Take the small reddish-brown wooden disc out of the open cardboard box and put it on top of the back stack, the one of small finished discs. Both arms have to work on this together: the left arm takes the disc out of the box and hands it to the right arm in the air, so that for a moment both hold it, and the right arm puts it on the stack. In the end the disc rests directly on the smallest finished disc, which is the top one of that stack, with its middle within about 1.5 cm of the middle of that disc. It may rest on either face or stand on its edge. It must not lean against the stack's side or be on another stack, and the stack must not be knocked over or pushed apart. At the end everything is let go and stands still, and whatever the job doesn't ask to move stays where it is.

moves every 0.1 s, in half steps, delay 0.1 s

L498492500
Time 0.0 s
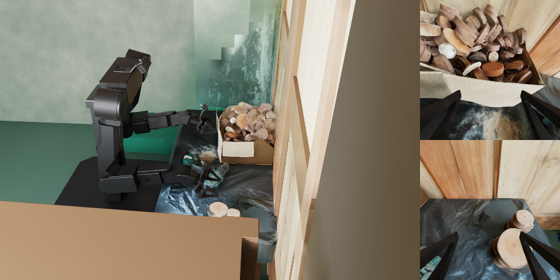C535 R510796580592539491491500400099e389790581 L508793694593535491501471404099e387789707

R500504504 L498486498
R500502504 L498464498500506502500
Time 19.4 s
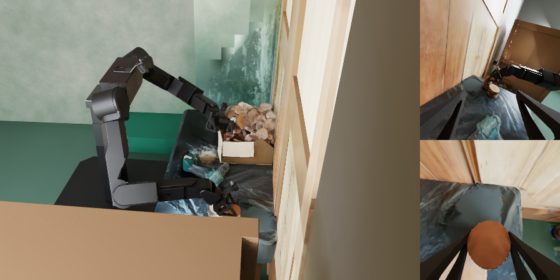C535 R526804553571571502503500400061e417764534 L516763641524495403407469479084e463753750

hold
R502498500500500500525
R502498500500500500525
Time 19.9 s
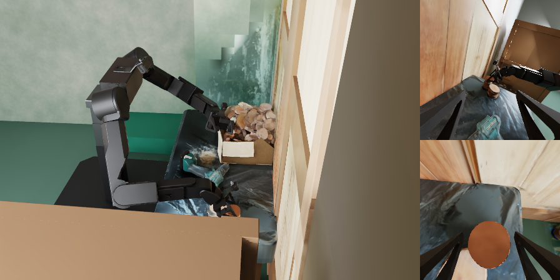C535 R526804553571571502503500400084e417764534 L516763641524495403407469479084e463753750

hold
hold
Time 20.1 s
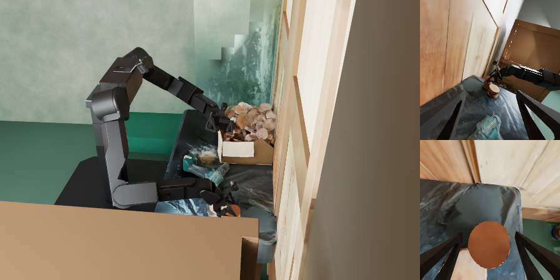C535 R526804554571571502503500400084e417764534 L516763641524495403407469479084e463753750

hold
R498490500
R498480500
R488452499
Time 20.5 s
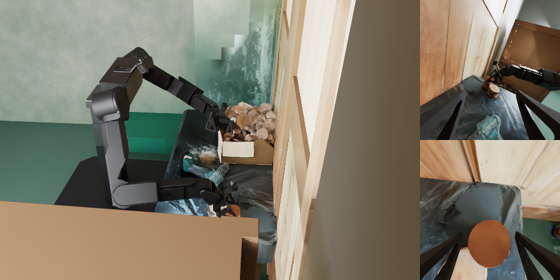C535 R525804554570572502503500400084e417764534 L516763641524495403407469479084e463753750

R477428496
R455416493
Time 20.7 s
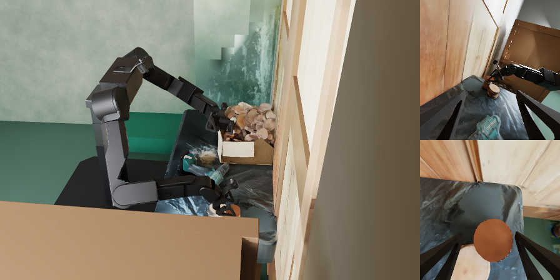C535 R524799556569572502503500400084e415763532 L516763641524495403407469479084e463753750

R432428487
R437454495
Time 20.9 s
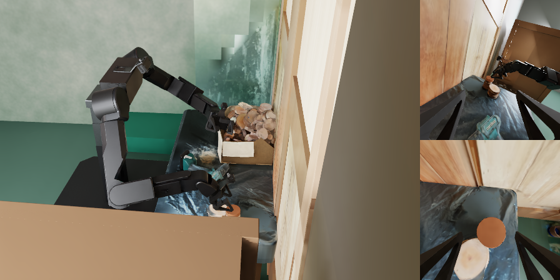C535 R520793554570571501502500400084e412762530 L516763641524495403407469479084e463753750

R456468501
R480480500
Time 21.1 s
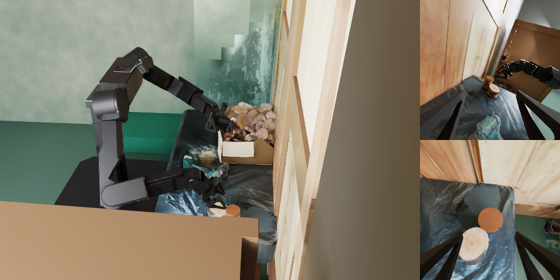C535 R514790554570571502503499400084e407760528 L516763641524495403407469479084e463753750

R489488495
R495496492
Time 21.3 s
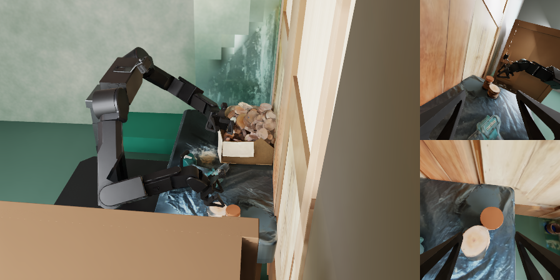C535 R513789555571571502504500400084e406760528 L516763641524495403407469479084e463753750

R497496492
R497496492
R497496492
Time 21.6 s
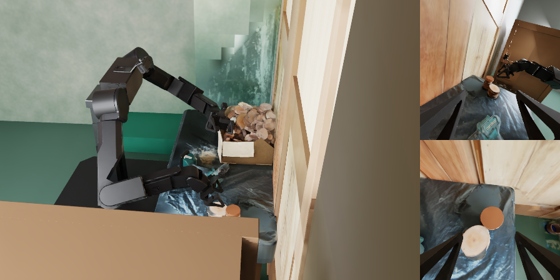C535 R513789555571571502504500400084e406760527 L516763641524495403407469479084e463753750

R497496492
R498498496
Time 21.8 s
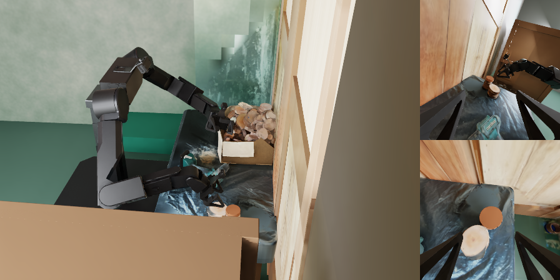C535 R512789554570571502503500400084e405759527 L516763641524495403407469479084e463753750

hold
hold
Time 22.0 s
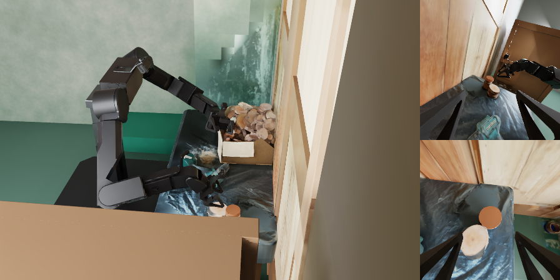C535 R512789554570571502503500400084e405759527 L516763641524495403407469479084e463753750

hold
hold
